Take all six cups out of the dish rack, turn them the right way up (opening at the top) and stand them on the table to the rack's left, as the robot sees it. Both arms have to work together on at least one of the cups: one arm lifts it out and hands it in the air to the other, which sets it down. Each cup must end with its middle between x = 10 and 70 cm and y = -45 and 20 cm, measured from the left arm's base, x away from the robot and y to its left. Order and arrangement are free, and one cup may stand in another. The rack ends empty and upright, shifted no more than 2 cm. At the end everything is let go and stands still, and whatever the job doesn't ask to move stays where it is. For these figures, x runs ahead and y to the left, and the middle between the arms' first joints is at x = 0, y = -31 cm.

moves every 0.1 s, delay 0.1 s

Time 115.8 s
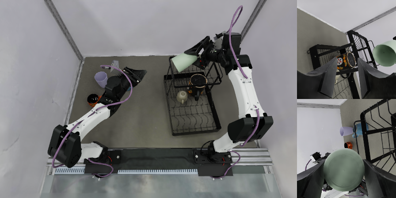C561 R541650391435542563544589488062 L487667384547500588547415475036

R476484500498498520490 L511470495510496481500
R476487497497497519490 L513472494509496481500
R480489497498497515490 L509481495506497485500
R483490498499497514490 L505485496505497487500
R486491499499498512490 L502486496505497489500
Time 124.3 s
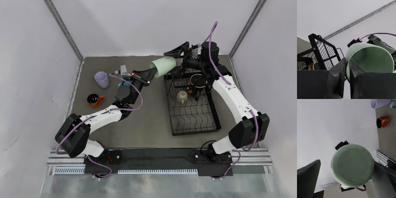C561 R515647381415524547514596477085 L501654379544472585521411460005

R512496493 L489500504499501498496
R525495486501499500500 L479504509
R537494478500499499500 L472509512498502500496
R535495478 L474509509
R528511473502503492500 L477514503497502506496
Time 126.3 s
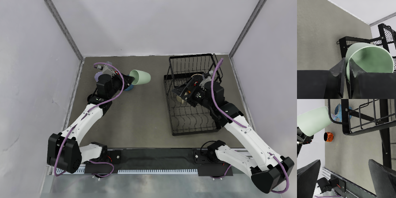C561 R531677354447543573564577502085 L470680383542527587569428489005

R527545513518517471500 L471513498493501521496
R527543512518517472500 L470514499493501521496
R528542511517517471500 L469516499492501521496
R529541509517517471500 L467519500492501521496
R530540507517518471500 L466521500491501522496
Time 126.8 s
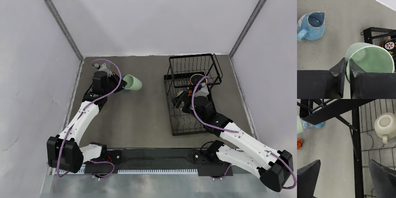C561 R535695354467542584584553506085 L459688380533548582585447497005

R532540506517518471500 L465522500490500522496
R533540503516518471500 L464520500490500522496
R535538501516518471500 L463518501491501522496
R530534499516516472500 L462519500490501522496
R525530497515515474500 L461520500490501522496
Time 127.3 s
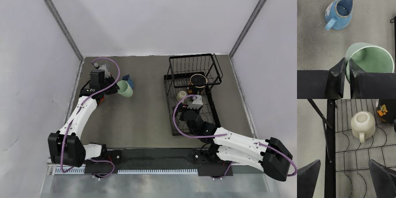C561 R540711352487535593597524504085 L448697378521566572595468502005

R520521500513513479500 L462520499490501521496
R518512503512512484500 L464519500491501520496
R518504505510511490500 L470514501493501517496
R517501506508510493500 L478513505496501512496
R516501506505508494500 L485511507499500509496
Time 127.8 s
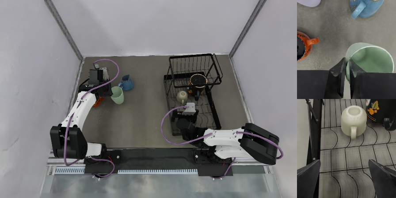C561 R541720351499527596600505500085 L437705375507580560599489502005

R516503505504507494500 L488510509501499506496
R517506504502506494500 L491511509502499505496
R517508504501506494500 L492512509502499504496
R518509503500506494500 L492515508502499503496
R516510502500505493500 L492516507501498503496
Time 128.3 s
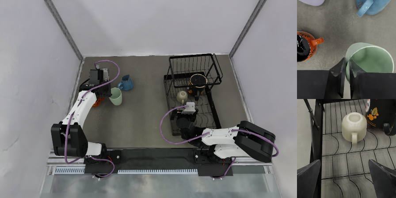C561 R541718353500523597600506499085 L435707375505581559600494500005

R515511501499504493500 L492516508501498503496
R514511501499503493500 L493514508501498503496
R514511500499503493500 L493511508502498502496
R513510498499503494500 L494509507502498502496
R513511497499503493500 L494507507502498502496
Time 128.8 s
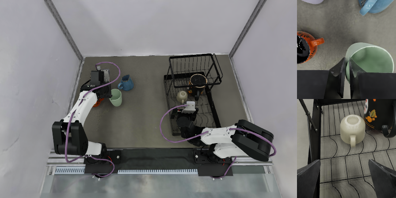C561 R541718355501522598600506497085 L434711375504582558600496500005

R514511497498503493500 L495506507502498502496
R514511497498503493500 L495506507502498502496
R513510497498503494500 L495506506502498502496
R510507498499503495500 L495506505
R508505499499502496500 L496504504
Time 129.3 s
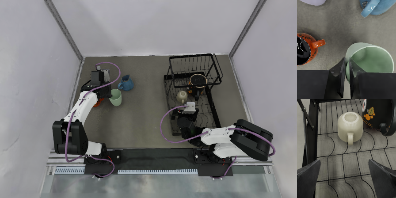C561 R543720355502523597600503497085 L434712376502581559600497500005

R506502500500502497500 L497501503
R504500500 L499499502
R502500500
hold
hold
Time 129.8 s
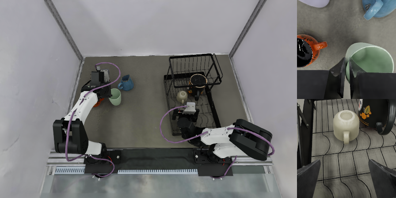C561 R545721355505523597600500495085 L433712377501580560600498502005

hold
hold
R500500508501500501460 L502504501500500498496
R502500516501499501460 L504508502501501496496
R500498525502499503469 L504512503501500495496
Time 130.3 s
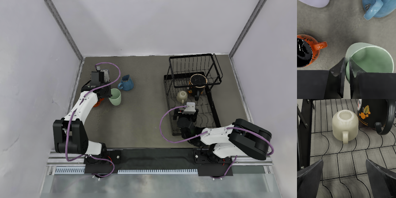C561 R545721355505523597600499495075 L433712377501580560600498502005

R493493529503497505500 L504514504501500495496
R485490522504495506500 L505510505501500495496
R481488523505494507500 L506508505502500495496
R480485524506494508500 L506506505502500494496
R482486525505495508500 L506507504502500494496
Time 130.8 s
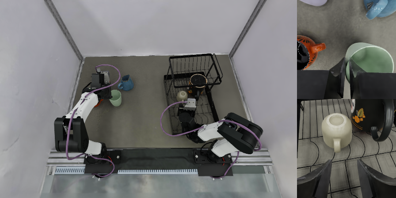C561 R549724361510524597599496491044 L432717377502580560600496502005

R483486520505495507500 L505505503502500495496
R484488516504494506500 L505503502501500496496
R486491513504494505500 L504503500
R489494513503495504500 L503504498
R490495513502496504500 L503504498499500498496
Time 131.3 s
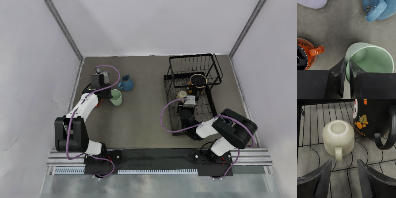C561 R548724366509523597600497491044 L432718378504578562600494502005

R490495512502496504500 L502504498
R489493512503496505500 L502504497498500499496
R488492511503496505500 L502504497
R486490510504496505500 L502504497
R486488510504496506500 L502504497
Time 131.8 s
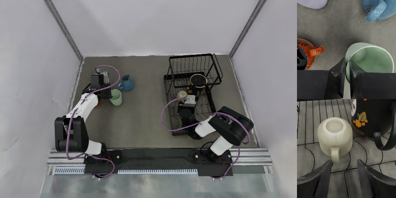C561 R550727367510525596599495491044 L432718378504578562600494502005

R486488509504496506500 L502504497
R486488509504496506500 L502504497
R486488509504496505500 L502504497
R488489508503497505500 L502504497
R492493505502497503500 L502503497
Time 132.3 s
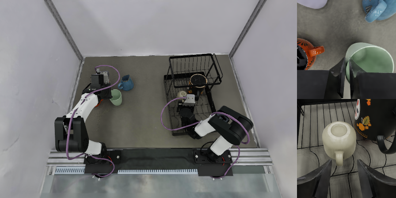C561 R548725369507523597600498493044 L432718378504578562600494502005

R497498502 L502503497
L501503498
L501503498
R501501498 L501503498
R502501498 L501503498
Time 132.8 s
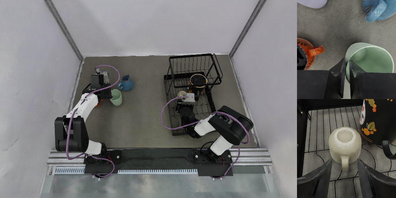C561 R546724370505522598600501495044 L433718378504578562600493502005

R502501498 L501503498
R502501498 L500503498
R502501498 L501503498
R502501498 L501503498
R502501499 L501503498
R502501499 L501503498
L501503498
L501503498
L501503498
L501503498
L501503498
R500499500500501500460 L500501500500500500536
R500499500500501500460 L500498502502500499536
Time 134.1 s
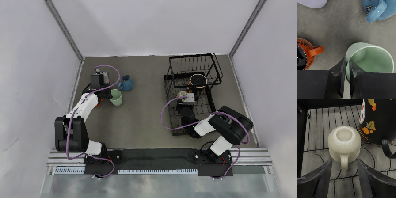C561 R546724370505522597600500495038 L433718378504578562600493503007

R500499500500501500468 L501497503502500499531
R501499500500501500489 L501492505504500499500
R502492500500501500489 L500475506504500500500
R502484499499501499489 L499461505504500500500
R501475499500501500490 L499449505504500500500
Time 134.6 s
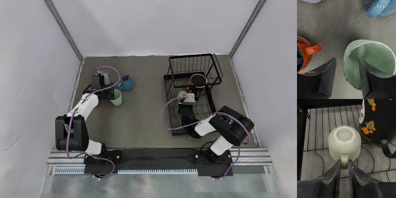C561 R546724370505522597600500495012 L433720377505580560600492503040

R498468501 L499438508507500500500
R495469499500501504490 L503434508511501498500
R493474496499501506490 L508436505512503496500
R492479491497501508490 L516447506516505493500
R490482488495500510490 L522455510520506490500
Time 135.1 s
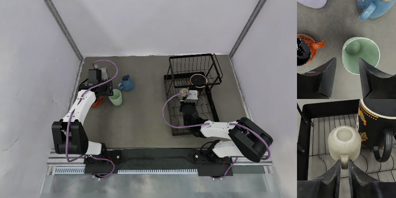C561 R547714368505522597600501495012 L433709377506580560600491502040

R489482488493500512490 L526461511523507489500
R488481487492499514490 L529464511524508488500
R488481487490499515490 L530464511524509488500
R486482486488499516490 L530461514526509487500
R483482484486498517490 L529459514527510487500
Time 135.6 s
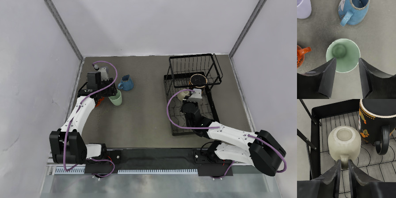C561 R546706363502530595599514494012 L442702377520568570597479493040

R480482482484497518490 L529459513527510487500
R476483479481497520490 L529457512527510487500
R474483477479497521490 L530455511528510487500
R468483477477498522490 L530454510528510487500
R465484477476498522490 L529452508528510487500
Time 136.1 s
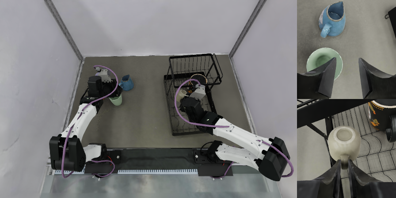C561 R540698358493545589594532491012 L451699378536550578592468479040

R461484481475499522490 L528451507528510487500
R459485484474499522490 L527450506529511487500
R457482491474501522490 L527450504529511487500
R456477497475502523490 L527449502529511487500
R457473506476503523490 L527449500528510487500
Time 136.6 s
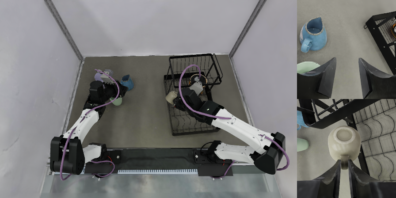C561 R530691353481562576586548483012 L459695378549532581585461464040

R459471511478504522490 L525450499527510488500
R468477510482503518490 L520455500523508490500
R468476512482502517490 L518457499522508490500
R469475514482502518490 L518459497521508490500
R471475516484502516490 L516462496520507491500
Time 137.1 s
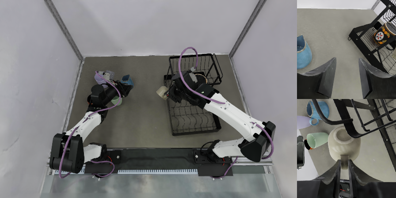C561 R517681358469573561573559466012 L467688378560509579575459448040

R470474519484503517490 L518461494521507491500
R472476517483502517490 L517460494521507491500
R474477517484502516490 L516461493521507491500
R476480516487502515490 L513463495519506492500
R479484511489501512490 L510464495518504493500
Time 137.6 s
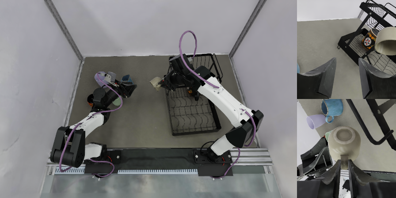C561 R509672367460576551561564452012 L473684377567494574566460437040

R480485509491500511490 L508466496516503494500
R482486509493500510490 L507469495515502495500
R485488509494500509490 L505473496513502496500
R486490508495500508490 L504475496512501497500
R487490508495499508490 L503477497511501497500
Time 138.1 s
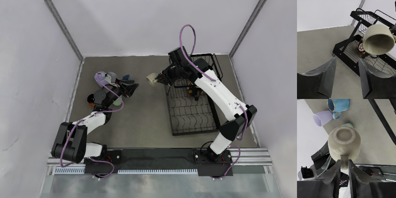C561 R505668371455577546555564447012 L476680376569484571562463431040

R487490508496499508490 L504477497510501497500
R487490509496499508490 L504479497510501497500
R487491508497500507490 L503480497509501497500
R488493506497500507490 L502480497509500497500
R490495504497499506490 L501480497509500498500
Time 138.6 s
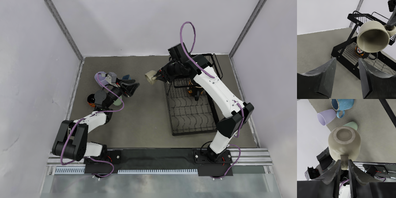C561 R504666373453576545552565445012 L477678376570481569561464429040

R491495503498499505490 L501481497508500498500
R491496503498499505490 L500482498508500498500
R491495503499499504490 L500483498507499498500
R492496503499499504490 L500486499505499499500
R494496503499499503490 L500491499503499499500
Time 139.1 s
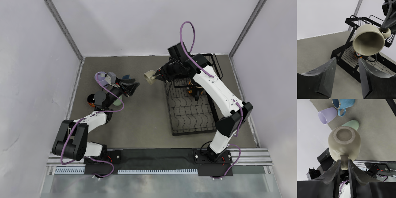C561 R503665373451576543551565444012 L477676375570477568560467427040

R496497501 L499493500
R498497501 L498493500
L499495501
L499497501
L499499502
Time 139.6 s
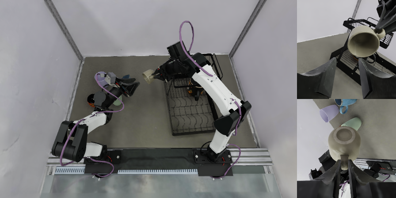C561 R501664374449575542549566443012 L477674374570475567559468426040

L499500502
hold
hold
R495503497501499499490 L501502502499501501492
R489507493500497498490 L503505502498501501492
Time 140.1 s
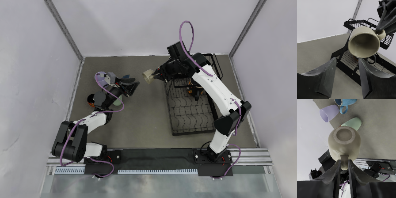C561 R501664374449575542549566443012 L477673375569474567560468426039

R485509490500496497490 L504507502497501501494
R482512489500495497490 L505509502497502501500
R486511492500496497490 L504508502497501501500
R488510493500497497490 L504509502497501501500
R491508495501498498490 L504508502497501501500
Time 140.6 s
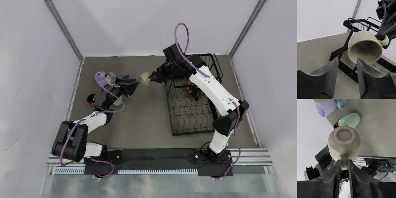C561 R497666370447576539553565445012 L478674374570475567559468426032

R490507494501497498490 L504509502497501501500
R491507494501498498490 L503509503496501501500
R492507495500498498490 L504509503497501501500
R492507495500498498490 L504508502497501501500
R491508494500498498490 L505507502
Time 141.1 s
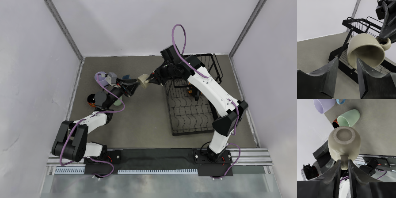C561 R495666368446576537554565446012 L479674374570475567559467426032

R490507493500497499490 L504506502
R492506494 L503506502
R495506497 L502506503
R496506499 L502506503
R496506499 L502506503
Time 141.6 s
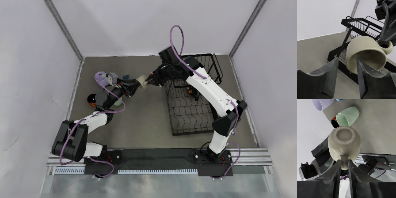C561 R493666367446576536555564447012 L480675374571476566558467426032

R496506499 L502506503
R496506499 L502505503
R497506499 L501504502
R498507499
R500506500
R500504501
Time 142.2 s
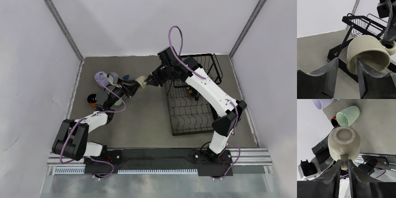C561 R492667366445576536556565448012 L480676374571478567558466426032

hold
hold
hold
hold
hold
L500499500501501500468
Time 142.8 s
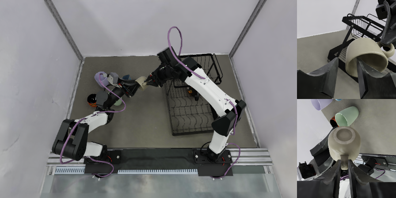C561 R492668366446576535556564447012 L480676375571478567559466426032

L500499500501501500468
L500499500501501500479
L500498500500500499495
R501499498 L499498500499500498495
R501499498 L499497499499501498495
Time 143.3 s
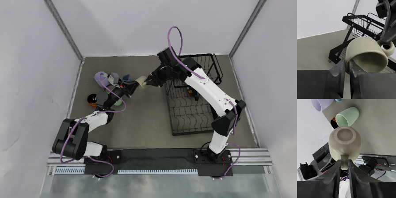C561 R492668367446576536555564447012 L480677375572478566559468426005

R501499498 L499498499
R501499498 L500498499
R501499498 L501497499
R501499498 L501498499
R501499498 L500498499
L500497499
L500497499
R501499498 L500497499
L500497499
L500497499
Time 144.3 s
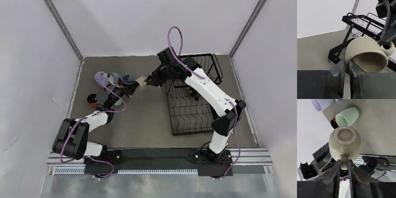C561 R492668367446576536555564447012 L480677375572478566558467426005

L500497499
L500497499
L500497499
L500497499
L500497500
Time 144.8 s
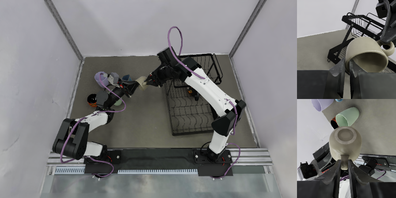C561 R492668367446576536555564447012 L480677375572478566558466426005

L500497500
L500497500
L500497500
L500497500
L500497500
L500497500
L500497500
L500498500
L500498500
hold
R501501499500500499532
R501501499500500499532
R500501500499500499529
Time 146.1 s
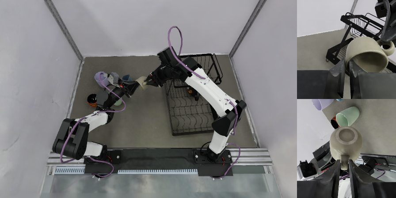C561 R492668366446576536556565448014 L481677374572478566557465426005

R500501502497504501500 L498502501503498503496
R499499503497505502500 L498505501502497504496
R498499504498505502500 L498506501502497504496
R498498504498504502500 L498506501502498503496
R507488498498503501500 L489516507500497504496
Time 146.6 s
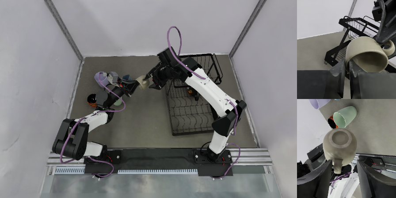C561 R493668365446577535559564450043 L481674374572476565556465425005

R517478492 L480525512498497504496
R525469486 L472534517497497504496
R523476487 L479534512496500503496
R530481487503499497500 L478528509493500506496
R535488489506497495500 L474519506491499509496
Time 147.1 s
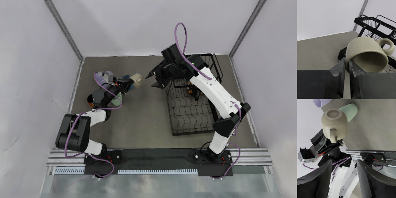C561 R497661363446576536557564448043 L472680381568478570563468429005

R538493491508495492500 L469514508490498511496
R538493496512494492500 L463514511487495513496
R536493501516493492500 L463515511485496513496
R530496505517494493500 L467521507483497512496
R532495506520493492500 L465525504480497512496
